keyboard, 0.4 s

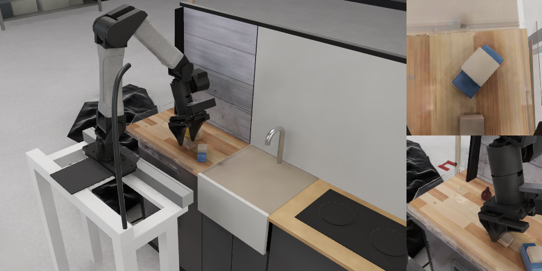R -55 695 1162, 24 92 -32, -76 -2 -65, 47. Camera 714, 0 50 86, 100 0 0

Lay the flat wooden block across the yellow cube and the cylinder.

> f1 s1 x2
